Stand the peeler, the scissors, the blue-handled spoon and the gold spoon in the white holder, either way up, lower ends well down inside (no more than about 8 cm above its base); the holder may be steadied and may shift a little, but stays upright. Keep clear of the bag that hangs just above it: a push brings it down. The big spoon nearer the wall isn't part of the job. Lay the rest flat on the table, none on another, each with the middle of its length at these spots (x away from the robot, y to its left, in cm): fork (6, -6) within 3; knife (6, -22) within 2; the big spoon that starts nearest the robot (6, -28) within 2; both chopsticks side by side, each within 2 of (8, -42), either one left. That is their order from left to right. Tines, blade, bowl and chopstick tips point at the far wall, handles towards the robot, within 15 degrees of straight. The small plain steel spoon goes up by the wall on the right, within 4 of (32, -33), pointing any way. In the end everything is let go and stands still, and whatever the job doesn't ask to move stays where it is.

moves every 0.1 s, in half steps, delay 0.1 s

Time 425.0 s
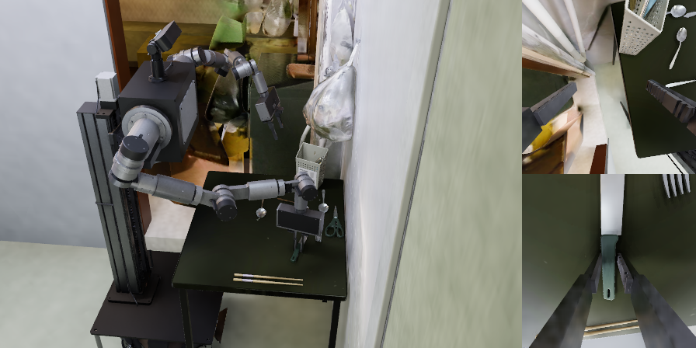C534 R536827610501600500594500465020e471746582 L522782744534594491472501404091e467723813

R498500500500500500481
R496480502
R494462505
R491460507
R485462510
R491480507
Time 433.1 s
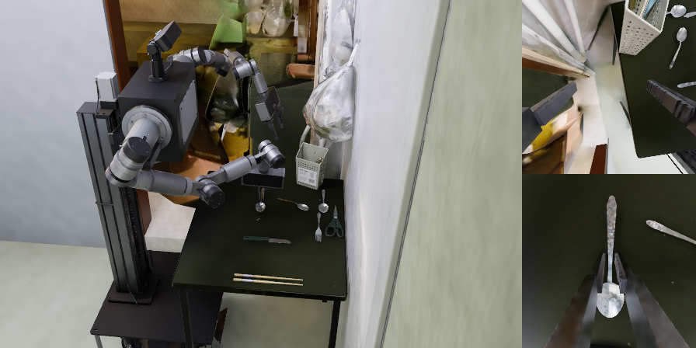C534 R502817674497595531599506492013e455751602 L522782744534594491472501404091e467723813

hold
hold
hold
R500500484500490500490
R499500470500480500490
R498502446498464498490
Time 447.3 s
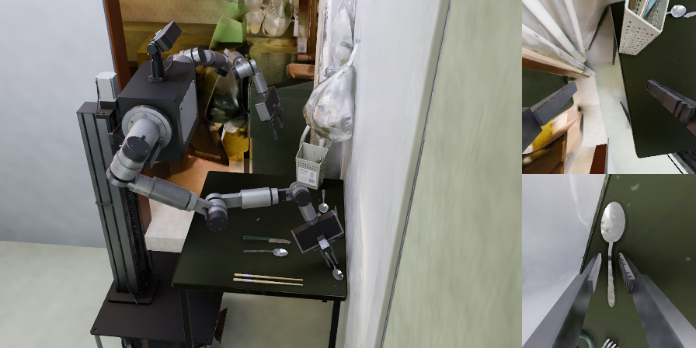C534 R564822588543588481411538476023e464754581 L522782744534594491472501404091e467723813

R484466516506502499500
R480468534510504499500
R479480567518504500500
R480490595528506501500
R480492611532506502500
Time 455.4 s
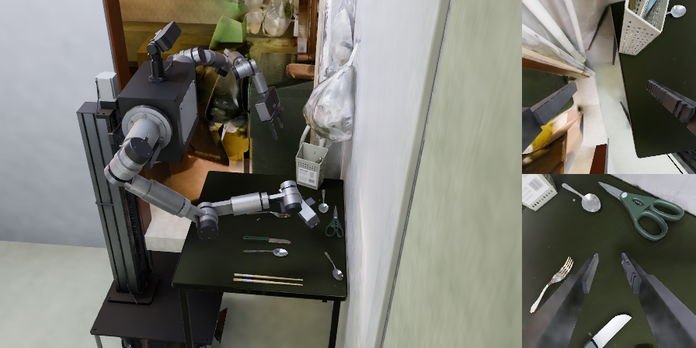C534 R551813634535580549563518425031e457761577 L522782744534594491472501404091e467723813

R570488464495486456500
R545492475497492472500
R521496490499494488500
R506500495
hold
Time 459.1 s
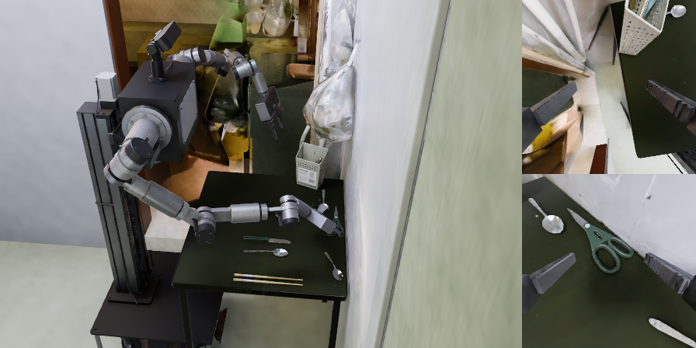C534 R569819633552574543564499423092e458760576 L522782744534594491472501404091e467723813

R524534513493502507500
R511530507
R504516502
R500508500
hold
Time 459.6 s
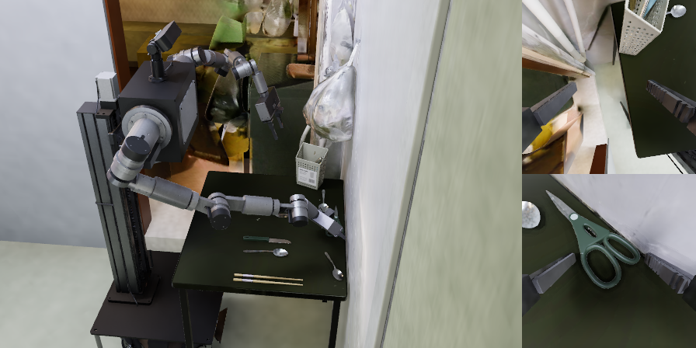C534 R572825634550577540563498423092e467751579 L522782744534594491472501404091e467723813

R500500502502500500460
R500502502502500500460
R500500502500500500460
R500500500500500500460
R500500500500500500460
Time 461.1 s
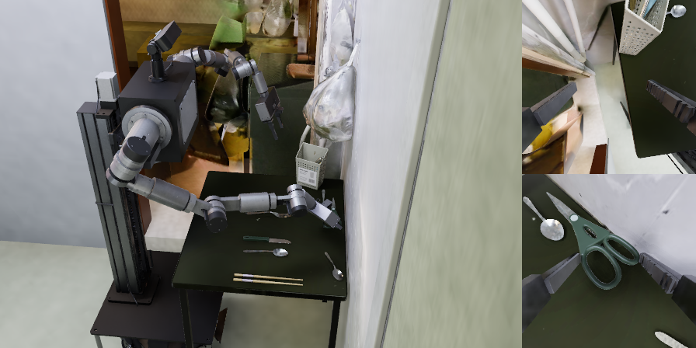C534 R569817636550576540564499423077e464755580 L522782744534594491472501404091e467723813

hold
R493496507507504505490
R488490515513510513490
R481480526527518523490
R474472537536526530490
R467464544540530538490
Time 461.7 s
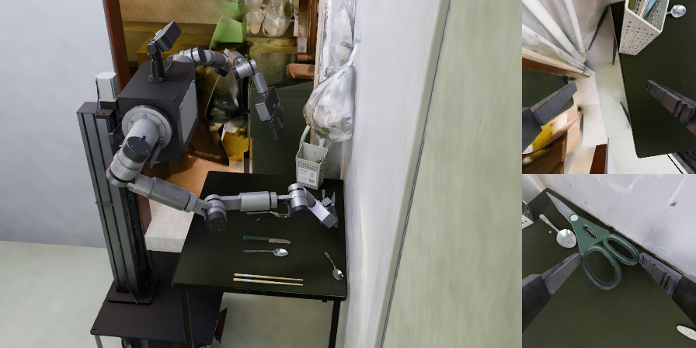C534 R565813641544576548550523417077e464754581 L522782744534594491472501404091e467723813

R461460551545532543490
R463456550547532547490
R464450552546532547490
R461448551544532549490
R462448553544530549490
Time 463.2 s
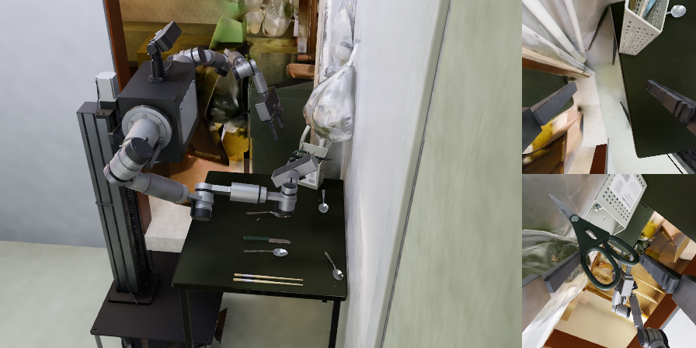C534 R536766680517517597409540509077e453752599 L522782744534594491472501404091e467723813

R474438537543508560490
R480444538541508558490
R490460537532508553490
R496476535525508547490
R508500539517508546490
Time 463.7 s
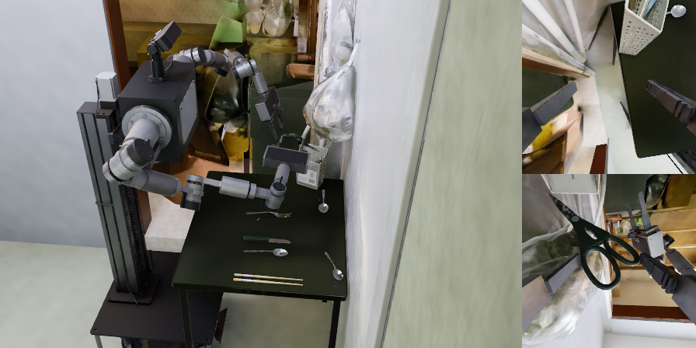C534 R532754690522494597404482521077e446751608 L522782744534594491472501404091e467723813

R521520546511508545490e496498504
R527534545504510540490e506500495
R529544545498510536490
R530548539496510533490
R528546537493510531490
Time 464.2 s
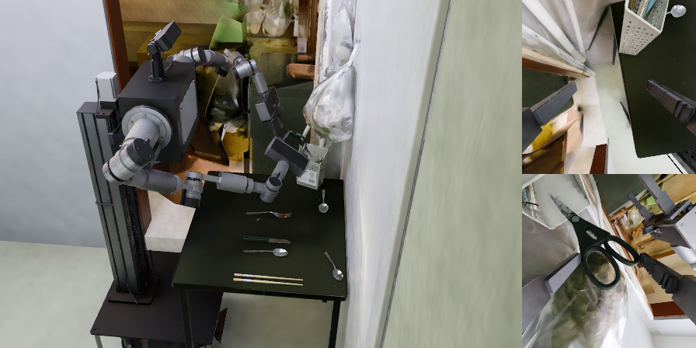C534 R539764702533501595420447528077e446749610 L522782744534594491472501404091e467723813

R516524520496506517490e509498495 Le498498502
R514524519496506515490
R521542526491510527490
R521544526489512527490
R517542524489514525490
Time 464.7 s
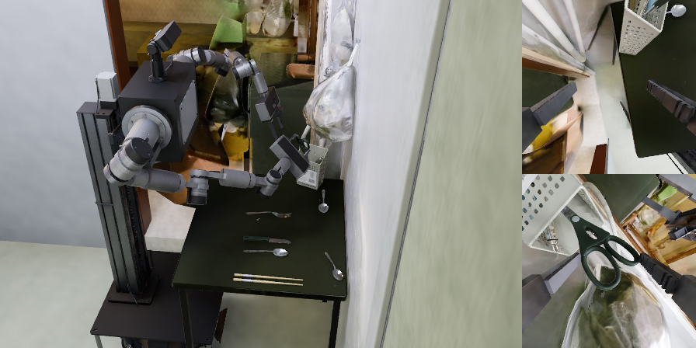C534 R545774708539516591438432539077e450746609 L522782744534594491472501404091e467723813

R512530517490510519490
R507522511493506513490
R505510506497504506490
hold
hold
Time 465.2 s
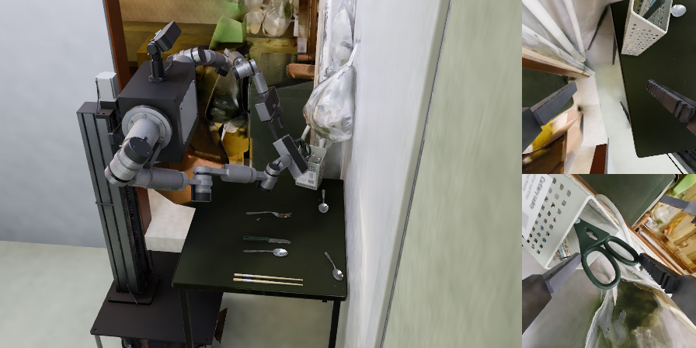C534 R546779711542525587448428546076e453744610 L522782744534594491472501404091e467723813

hold
hold
R500500500500500500517
R500500500500500500517
R500500500500500500512
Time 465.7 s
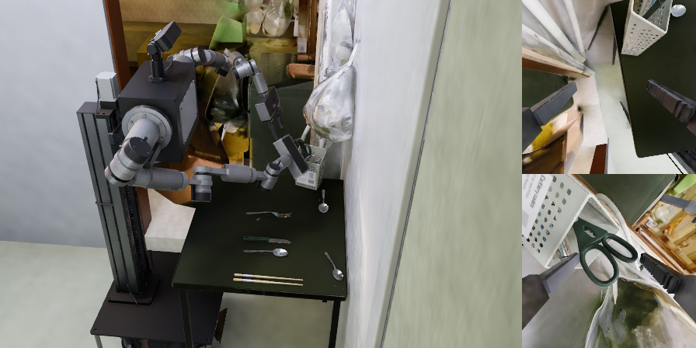C534 R546779711542525587448428546091e453744610 L522782744534594491472501404091e467723813

hold
hold
hold
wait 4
R497496490502494502500
R494494483502486502500
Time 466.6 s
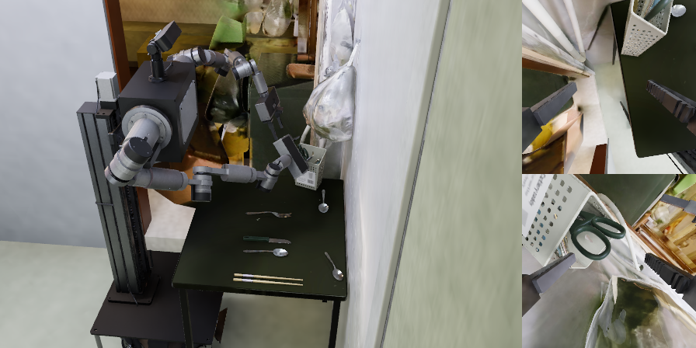C534 R545778712539524589448427543092e454744608 L522782744534594491472501404091e467723813

R488488463504476504500
R480480446507470507500
R474478432505468506500
R472476427505468506500
R479482440503478506500
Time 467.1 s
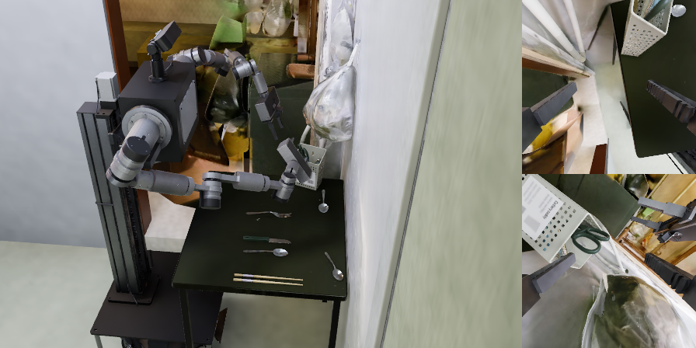C534 R539773697513521597442423525092e462744599 L522782744534594491472501404091e467723813

R485486455502486502500
R490494479502492500500
R499500494
R502500500
hold
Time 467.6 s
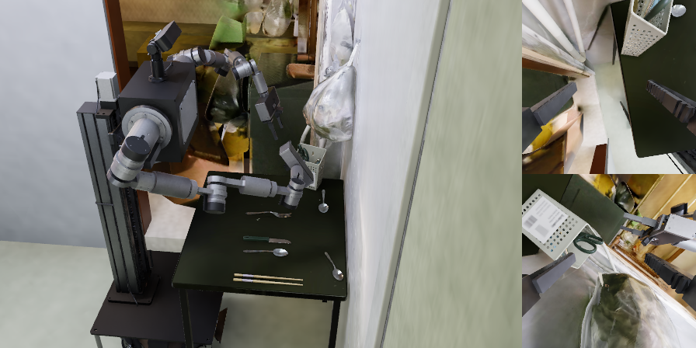C534 R536771692506520598441422520092e466743594 L522782744534594491472501404091e467723813

hold
hold
hold
hold
hold
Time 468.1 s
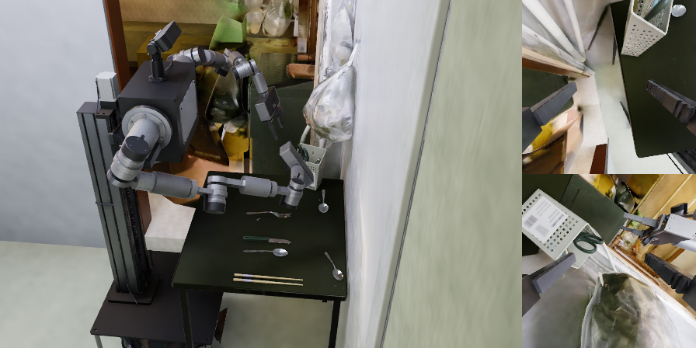C534 R537771692506520598441422520092e466743594 L522782744534594491472501404091e467723813

hold
hold
hold
hold
hold
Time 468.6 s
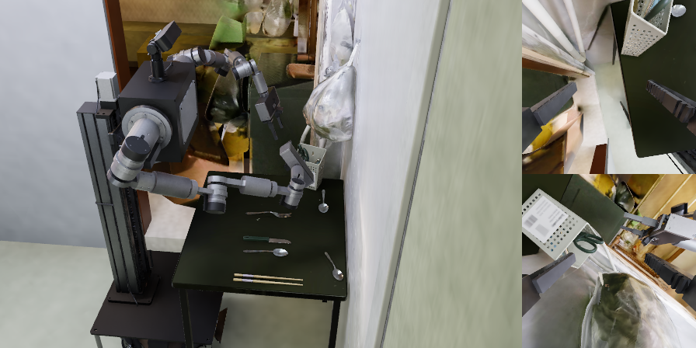C534 R537771692506520598441422520092e466743594 L522782744534594491472501404091e467723813

hold
hold
hold
hold
hold
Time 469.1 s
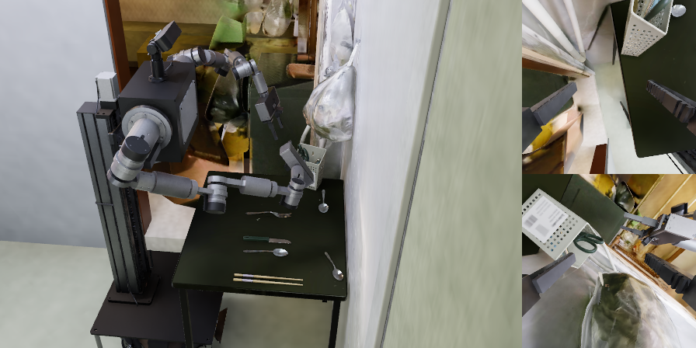C534 R537771692506520598441422520092e466743594 L522782744534594491472501404091e467723813

done
